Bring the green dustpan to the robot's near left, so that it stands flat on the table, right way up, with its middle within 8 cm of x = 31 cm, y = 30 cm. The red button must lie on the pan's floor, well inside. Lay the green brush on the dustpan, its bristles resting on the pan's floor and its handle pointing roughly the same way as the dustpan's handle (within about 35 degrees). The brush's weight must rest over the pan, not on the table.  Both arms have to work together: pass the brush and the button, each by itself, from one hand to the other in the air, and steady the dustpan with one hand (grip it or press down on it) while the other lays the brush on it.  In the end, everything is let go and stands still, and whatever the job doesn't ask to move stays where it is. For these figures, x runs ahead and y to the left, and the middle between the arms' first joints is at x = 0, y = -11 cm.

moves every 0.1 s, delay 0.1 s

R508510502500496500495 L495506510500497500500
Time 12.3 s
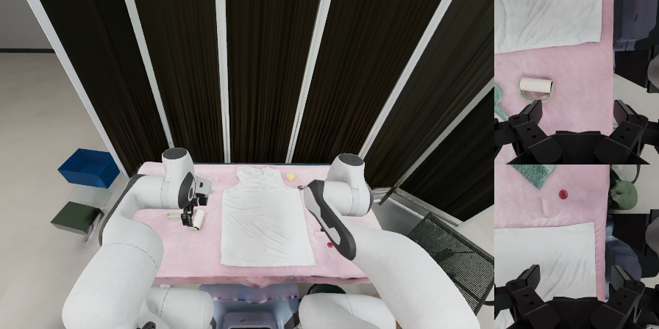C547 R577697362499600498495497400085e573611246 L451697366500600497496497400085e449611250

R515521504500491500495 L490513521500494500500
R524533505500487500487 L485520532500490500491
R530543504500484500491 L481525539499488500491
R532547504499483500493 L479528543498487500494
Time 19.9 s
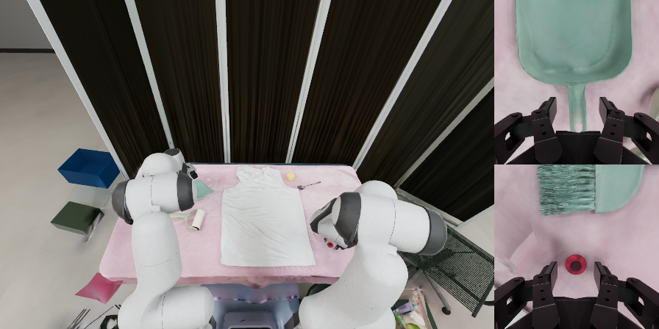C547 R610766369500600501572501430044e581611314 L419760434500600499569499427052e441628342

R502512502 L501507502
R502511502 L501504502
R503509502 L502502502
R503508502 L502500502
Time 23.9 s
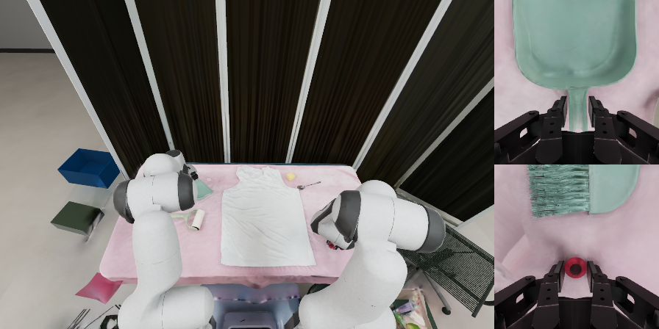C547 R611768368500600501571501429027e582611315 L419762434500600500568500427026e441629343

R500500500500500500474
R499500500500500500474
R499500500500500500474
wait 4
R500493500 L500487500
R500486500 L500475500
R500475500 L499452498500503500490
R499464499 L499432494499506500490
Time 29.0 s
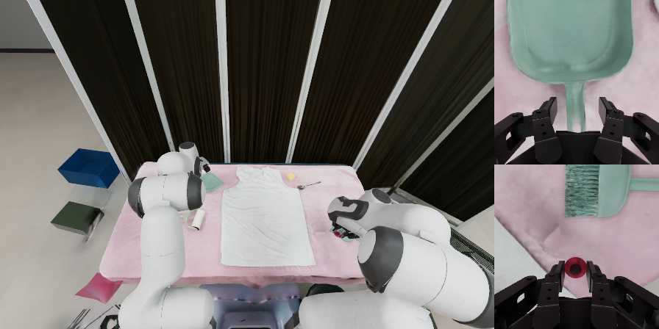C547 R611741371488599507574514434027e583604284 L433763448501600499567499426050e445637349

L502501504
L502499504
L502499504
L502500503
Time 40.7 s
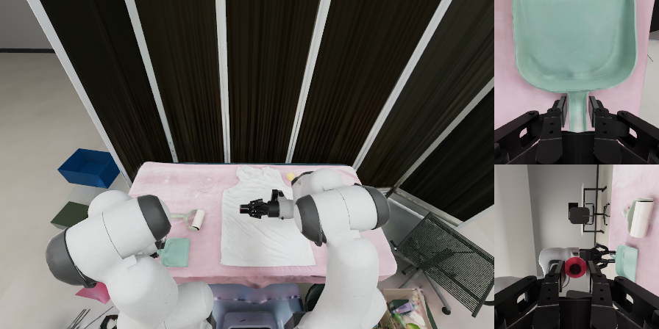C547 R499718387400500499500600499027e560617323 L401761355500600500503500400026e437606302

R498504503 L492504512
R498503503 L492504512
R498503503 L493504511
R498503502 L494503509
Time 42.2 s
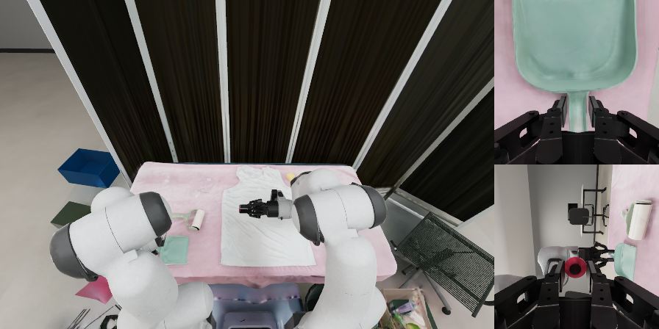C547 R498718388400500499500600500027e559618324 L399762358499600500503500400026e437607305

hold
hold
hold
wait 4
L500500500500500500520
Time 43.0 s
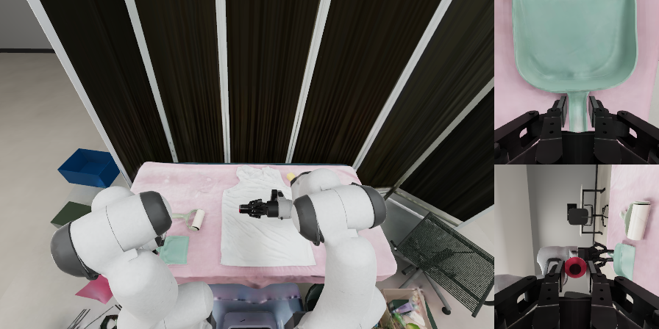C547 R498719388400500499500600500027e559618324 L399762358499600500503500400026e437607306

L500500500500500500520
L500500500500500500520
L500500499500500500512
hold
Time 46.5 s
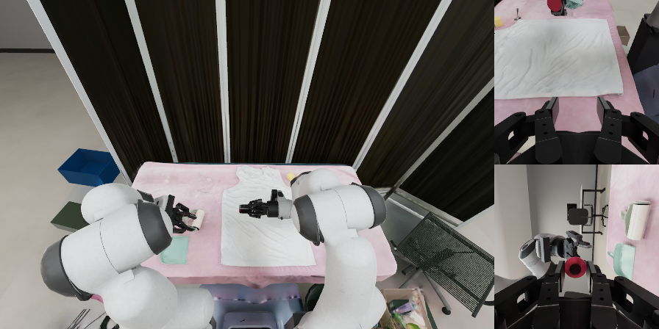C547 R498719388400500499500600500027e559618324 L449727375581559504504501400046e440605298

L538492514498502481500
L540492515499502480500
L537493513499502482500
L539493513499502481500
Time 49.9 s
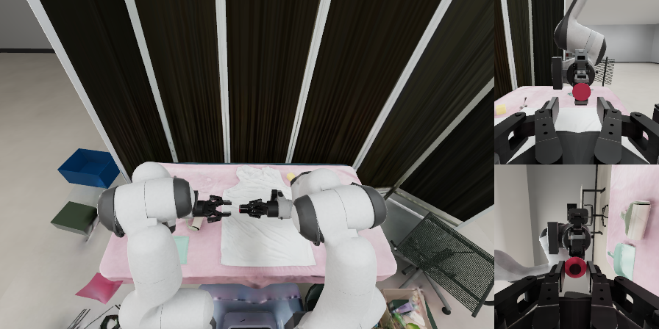C547 R498719388400500499500600500027e559617324 L486719389600501503503499400046e443617329

hold
hold
L508499498
L514498497
L519497497
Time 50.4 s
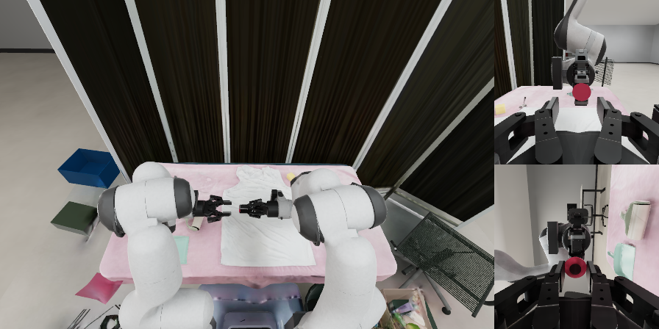C547 R498719388400500499500600500027e559617324 L487719389600501502502499400046e444617329

L516497498
L515497498
L513498498
L512498498
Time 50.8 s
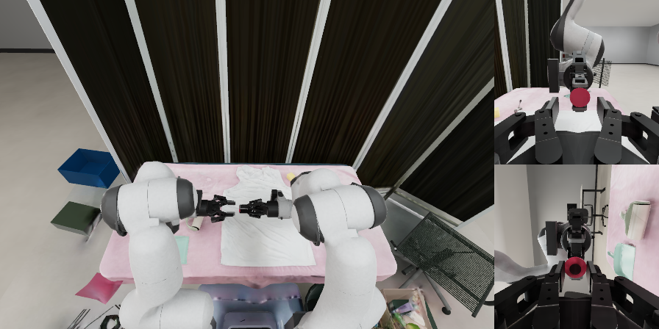C547 R498719388400500499500600500027e559617324 L491718389600499500500499400046e445617329

L512498497501497502500
L513498497501497502500
L513497497501497502500
L511496497501497502500
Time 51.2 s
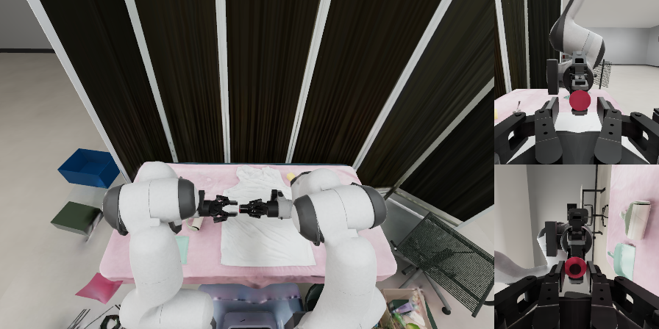C547 R498719388400500499500600500027e559617324 L494718388600499500500499400046e446617329

L508496497501497502500
L505496497501497502500
L503496498501497503500
L503497498501497503500
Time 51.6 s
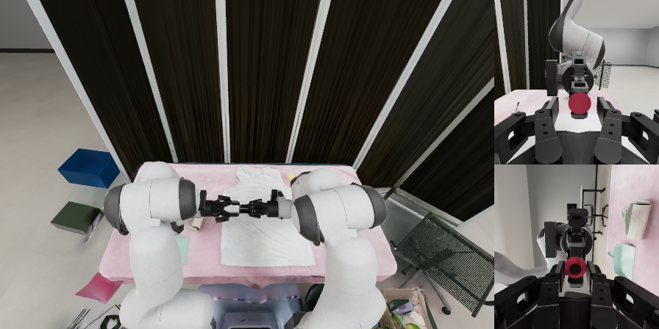C547 R498719388400500499500600500027e559617324 L495718388600499500500499400046e446617329

L503496498501497503500
L503496497501497502500
L503497497501497502500
L503497497501497502500
L503497497501497502500
L503497497501497502500
L503497498501497502500
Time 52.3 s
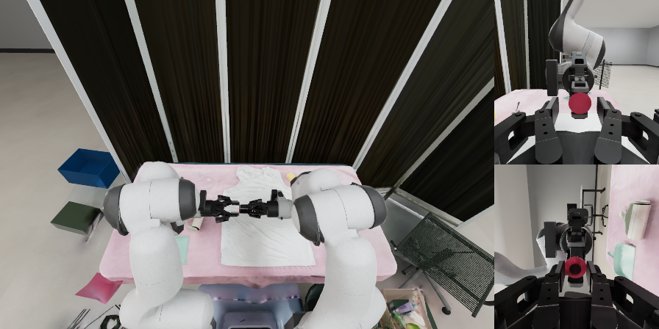C547 R498719388400500499500600500027e559617324 L495718388600499501501499400046e446617328

L503496497
L501496498
L500497499
hold
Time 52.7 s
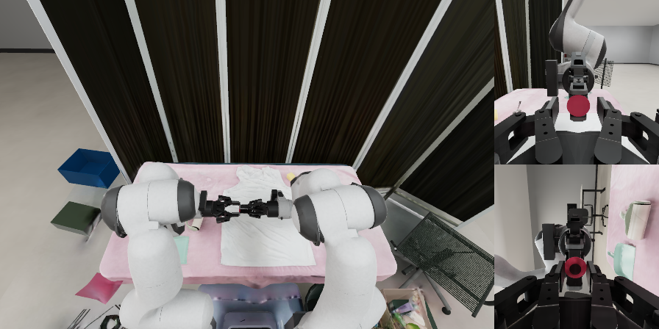C547 R498719388400500499500600500027e559617324 L496718388600500502502499400046e446616327

hold
hold
hold
hold
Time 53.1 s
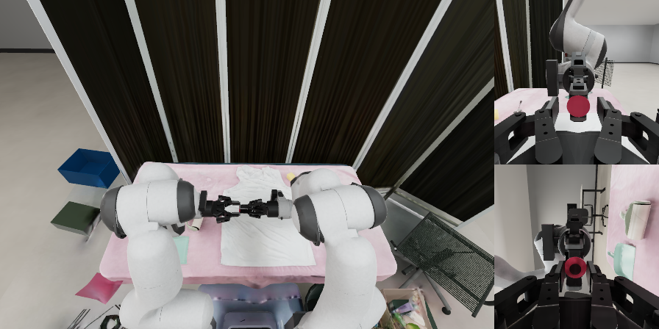C547 R498719388400500499500600500027e559617324 L496718388600501502502499400046e446615326

hold
hold
hold
hold
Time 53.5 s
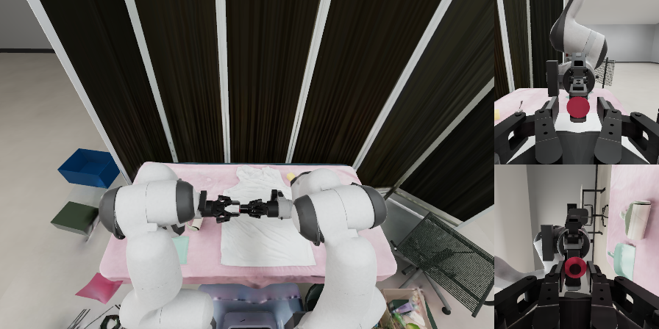C547 R498719388400500499500600500027e559617324 L496717388600501503503500400046e446615325

hold
hold
L500501500500501500460
L500501500500501500460
L500501500500501500460
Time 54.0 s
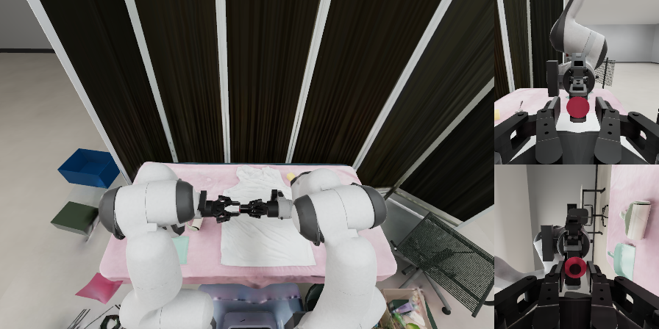C547 R498719388400500499500600500027e559617324 L496717388600501503503500400033e446615325

L500501500500500500467
L500501500500500500474
L500501500500500500473
L500501500500500500473
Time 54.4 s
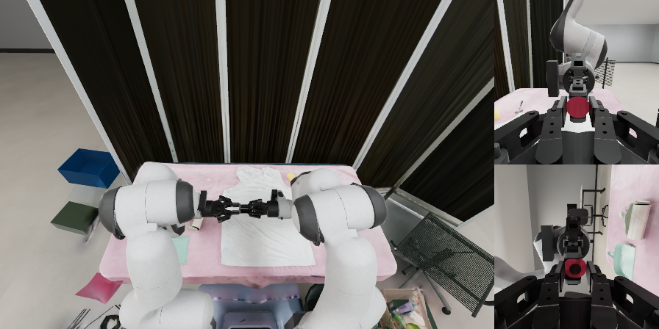C547 R498719388400500499500600500027e559617324 L496717388600501503503500400026e446615325

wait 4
R500500500500499501519
R500500500500499501519
R500500500500499500519
R501500500500499500512
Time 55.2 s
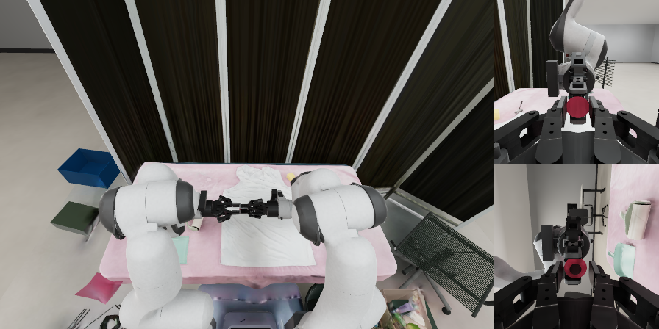C547 R498719388400500499500600500042e559617324 L496717388600501503503500400026e446615325

hold
hold
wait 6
R513500500 L491500500
R526500500 L482500500
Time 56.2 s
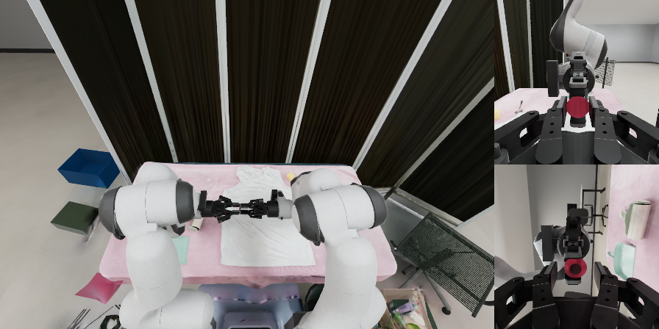C547 R499719388400501499501600500045e560617324 L496717388600501503503500400026e446615325

R540500500501498497500 L472502498500501504490
R548500500503497494500 L466503495500502508490
R551499500505496492500 L463503493500503512490
R537497500505497494500 L472499494500503511490
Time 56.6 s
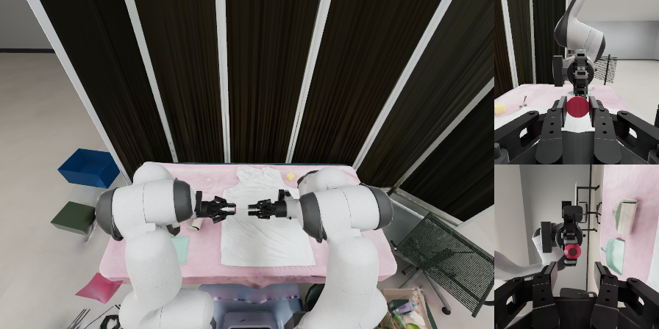C547 R512721387400507496507600501045e563617324 L488720388600506505505500400026e444614324

R535497499505496493500 L473497493500503512490
R536500497506495490500 L473498490499503514490
R541503496507494488500 L469500488499503517490
R533503499507496490500 L475498488499502514490
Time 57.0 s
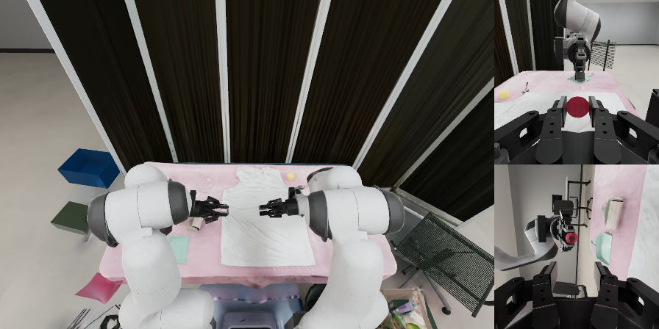C547 R523720386402516492515599505045e568615322 L480721387598518504504500400026e443612320

R535503499507496489500 L474498486499501514490
R538504497508495488500 L474499483499501515490
R543505496508494487500 L470502481499501516490
R534503498507495490500 L476499483499501513490
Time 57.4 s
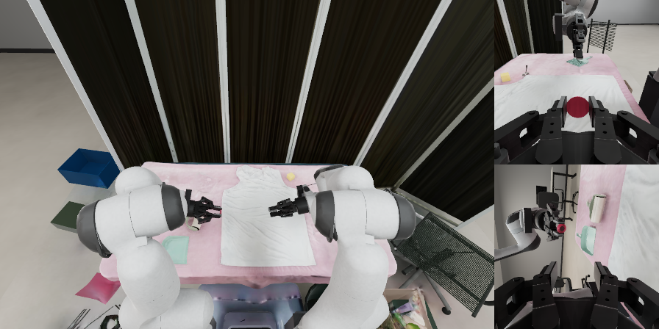C547 R535722385405528488526596511045e571613319 L472723385595532504504500400026e442609314

R536503499508495490500 L475499483499501513490
R538505498508495489500 L474501482499501515490
R543506497509494487500 L471503481499502517490
R534504498508495490500 L477500483499501513490
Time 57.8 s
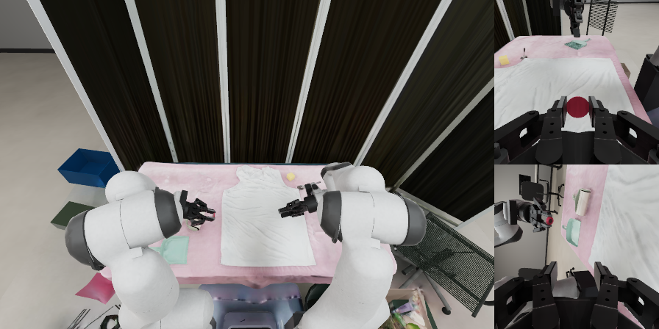C547 R547723384409539485537592517045e574612317 L465725382589545503503500400026e441607307

R535503498508495490500 L476499483499501513490
R537503498508494489500 L473501482499501515490
R543505497508493487500 L469503481499501517490
R534503499507494490500 L476500484499501513490
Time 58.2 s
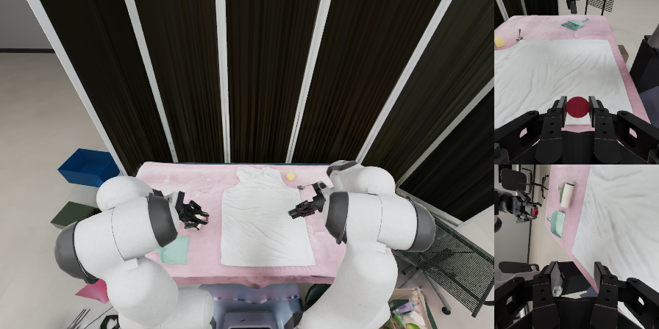C547 R559724383415550483546586523045e576611314 L457727378582557502503500400026e441606301

R535502499508494490500 L476499484500500513490
R538503498508494490500 L474501483500500515490
R543505497508493488500 L470503481499501517490
R534503498507494491500 L476501484500501513490
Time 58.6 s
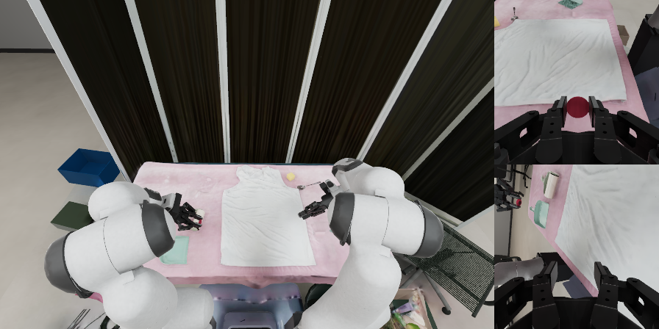C547 R571725382423561482555578530045e578610312 L450729375574567502503500400026e441605295

R535502498507494491500 L476500484500500513490
R538503498508493490500 L474502484500500515490
R543504497508492488500 L470504482499501517490
R534503498507494491500 L477501485500501514490
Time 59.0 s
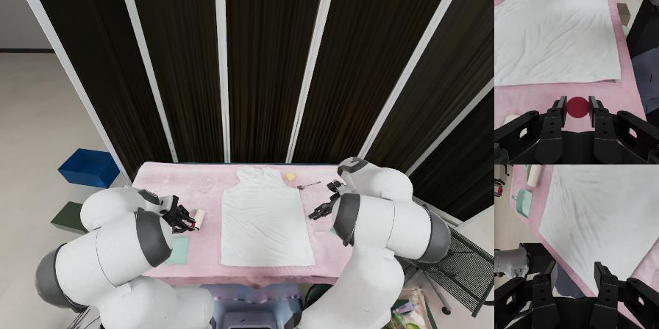C547 R583726381431570482561570537045e580609310 L442731372564576502503500400026e441604290

R535502498507494491500 L476501485500501514490
R538503498507493490500 L474502485500500515490
R543504497508492488500 L471504483500500517490
R533503498507493491500 L477502486500500514490
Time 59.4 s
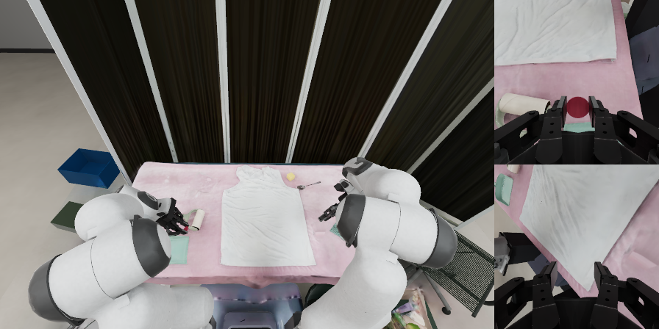C547 R595728381440578482567560543045e581608308 L435733369553584501503500400026e442604285

R534502498507493491500 L477502486500500514490
R537503498507493490500 L475503485500501516490
R543504497507492488500 L470504484500501518490
R533503498506493491500 L477502486500501514490
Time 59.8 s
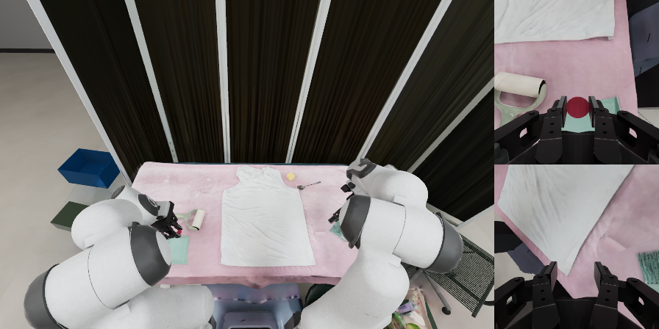C547 R607729380451586484571550549045e582608306 L427735366541591501502500400026e443604282

R534502497506493491500 L477504487500500514490
R537503497507492490500 L476507487500500515490
R543504497507492488500 L472510486500500518490
R533503497506493491500 L478508488500500514490
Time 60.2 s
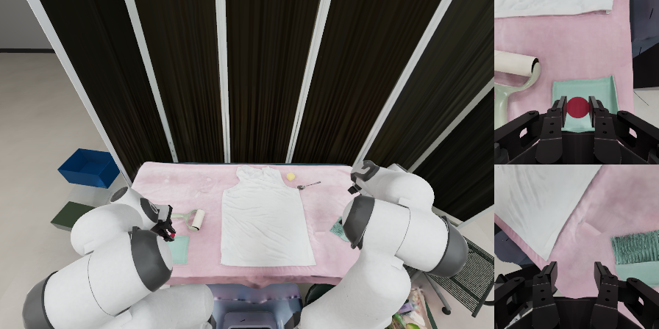C547 R620729379462592486574539555045e584608305 L420738363528596501502500400026e444604280

R533503496506493491500 L482512489500500514490
R536504495506492490500 L483516491500501516490
R541506495507491489500 L483522491500501518490
R530506494506493492500 L487519492500501514490
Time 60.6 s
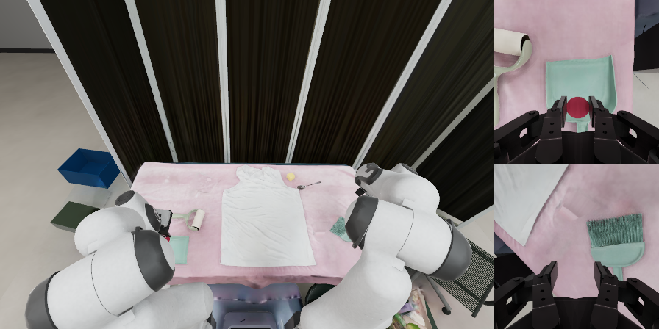C547 R632730379474596490575527560045e584608304 L415743360514599501502501400026e445604280

R529513493505493491500 L491519495499501512490
R531520494505492490500 L493518497499501511490
R535526494506491488500 L493519499499501511490
R526523494504492491500 L495515500499500508490
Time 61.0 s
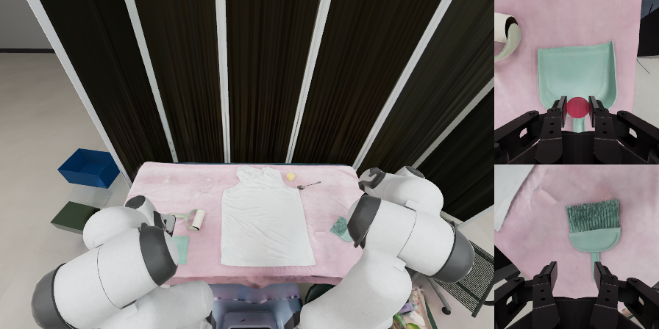C547 R643732379485599495574515565045e585608305 L414748359504600501502501400026e446604283

R519532493503492491500 L496510500499500505490
R513537495502493491500 L496506500499500503490
R509541496502493491500 L495502501499501503490
R505540497502494492500 L495501501
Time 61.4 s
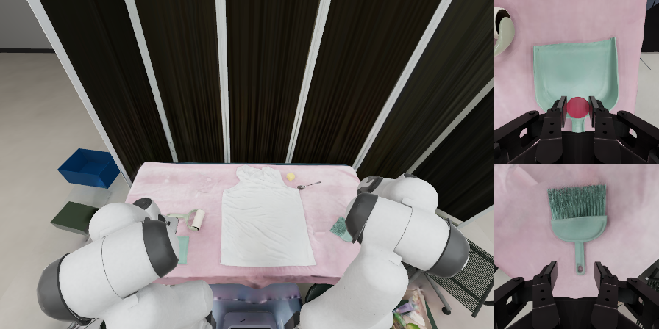C547 R649739377494600498572505569045e585609308 L414750358502600500503500400026e445604286

R503534499502495494500 L495501501
R501529499501496497500 L495501501
R500524499501497499500 L496501502
R500521499 L496501502
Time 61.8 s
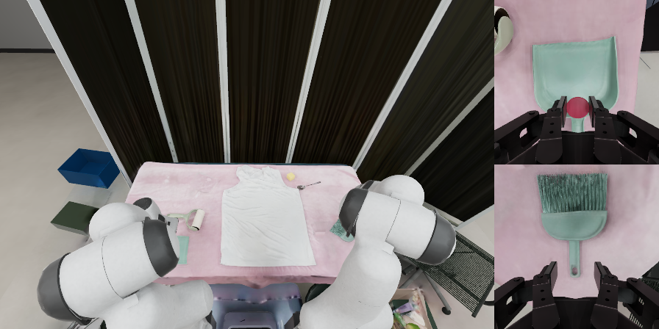C547 R649747377499600499571501571045e584611314 L414750358501600500502500400026e445604286

R500519499 L496501502
R500518500 L496501502
R499517500 L496501501
R499517500 L496501501
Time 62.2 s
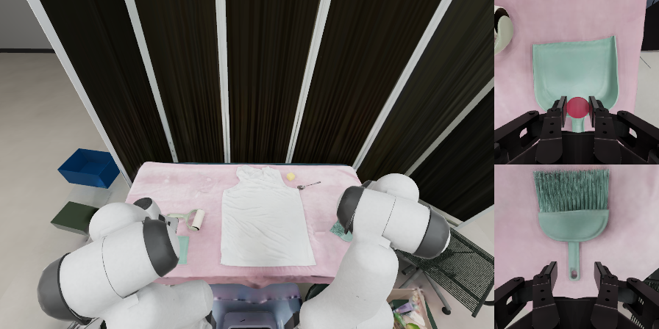C547 R650750377499600500571501571045e584612317 L413750358500600500502500400026e445604286

R499516500 L497501501
R500513500 L497500501
R500511500 L498500502
R500508500 L498500502
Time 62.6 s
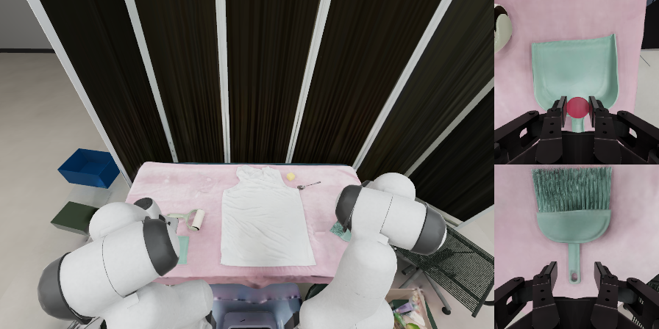C547 R650753377499600500571501571045e584613318 L413750358500600500502500400026e445604287

R500507501 L498500502
R500507501 L498500502
R500507501 L498500502
R499507501 L498500501
R499507501 L498500501
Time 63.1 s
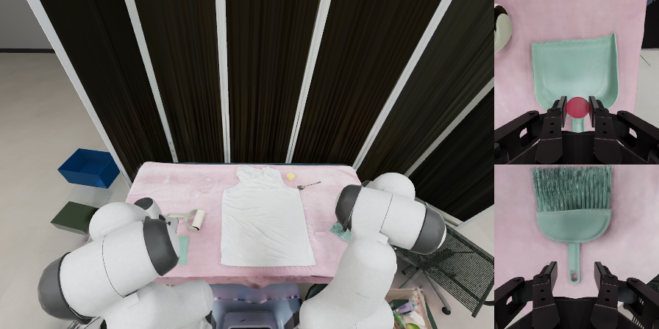C547 R650753377499600500571501571045e584613318 L413750358499600500502500400026e445604287

R499507501
R499507501
R500507501
R500506500
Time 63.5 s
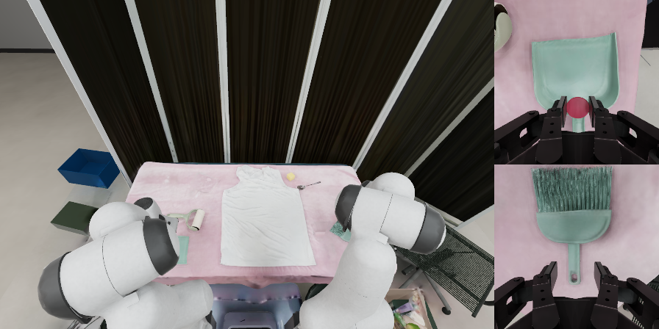C547 R649753377499600500570501571045e584614319 L413750359499600500502500400026e445604287

R500505500
R501503500
R500502500
hold
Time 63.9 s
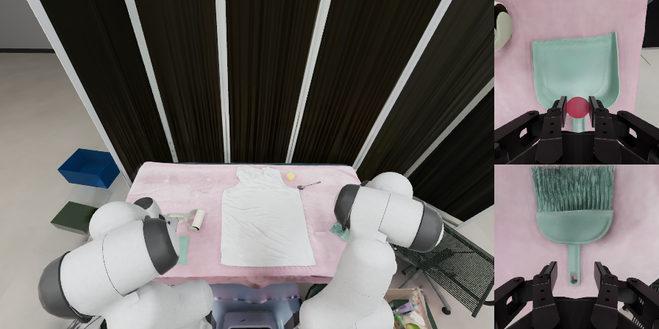C547 R649754377499600500570501572045e584614320 L413750359499600500502500400026e445604287

hold
hold
hold
hold
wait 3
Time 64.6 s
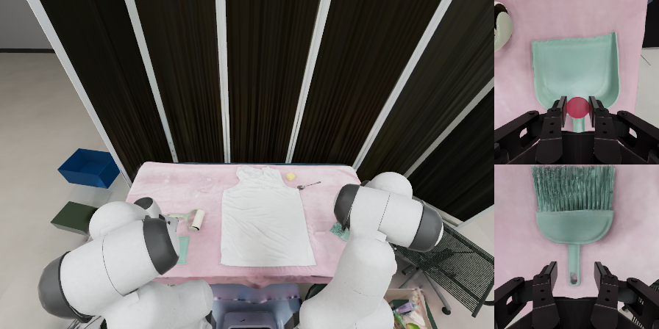C547 R649754377499600500569501572045e584614320 L413750359499600500502500400026e445604288

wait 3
R499515500 L504510501
R498528500500500499500 L507518501500499499490
R498537498 L509524501
R499534497 L509523500
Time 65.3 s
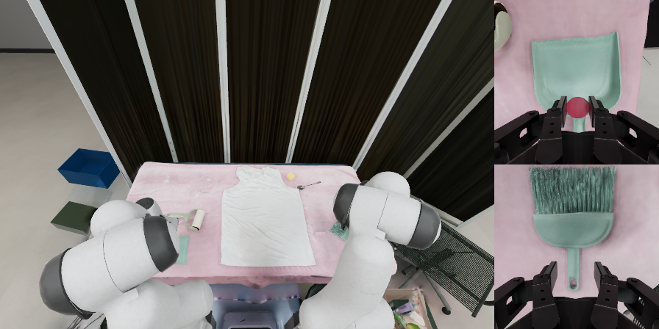C547 R649759377499600502569500572045e585616323 L413753359499600500502500400026e444604291

R500526497 L511524501
R502516499e510507508 L512523502
R503508502e511503502 L512521503
R503503503 L511519502
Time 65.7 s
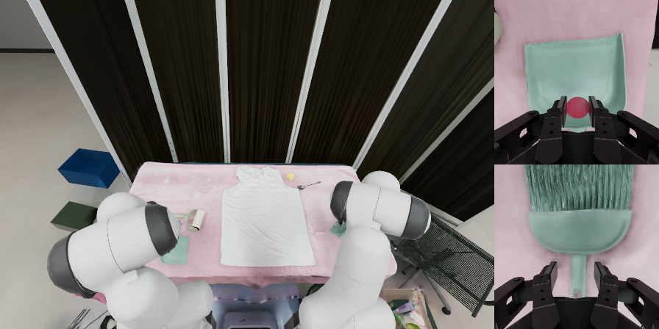C547 R648767376500600500569500572045e586620328 L415759359499600499501499400026e442605298

R504501503 L510516502
R503500503 L508514502
R503499504 L506512502
R503499504 L505511503
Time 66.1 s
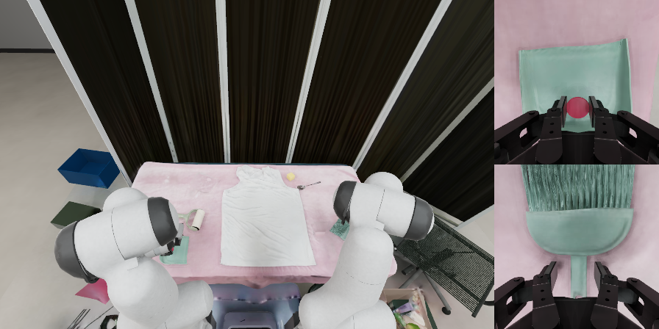C547 R648768376499600501570500572045e588620328 L417763359499600499502499400026e441606304

R503499503e507499496 L503511503
R503499503e508499496 L503509503
R504498502 L502507503
R503496502 L502504503
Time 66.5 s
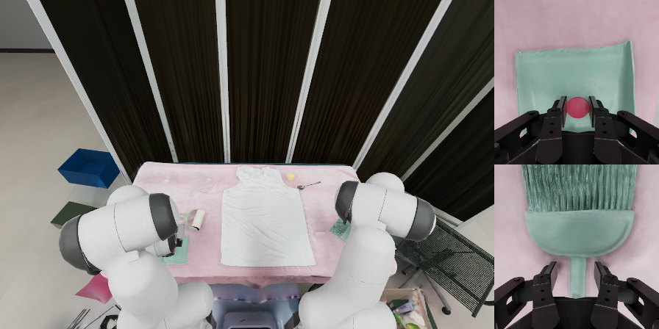C547 R648769376499600501568500573045e589620328 L417766359500600499503499400026e440607307

R503496503 L501502503
R502496503 L501501503
R502496503 L501500502
R502496503 L501500502
R502496503 L502500502
R502496503 L502500502
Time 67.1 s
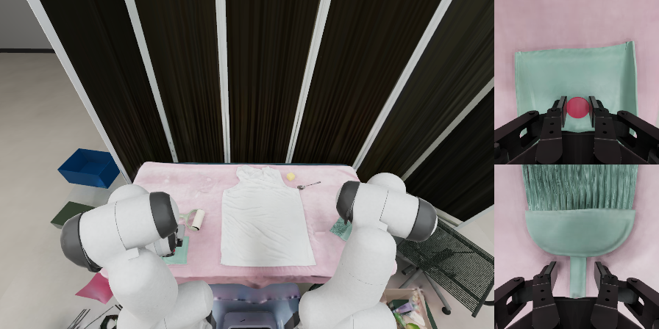C547 R648769376500600500568500573045e589620328 L417766359500600499503499400026e440608308

R502496503 L502500502
R501496502 L502500502
R500497500 L502500502
R499498499 L501501501
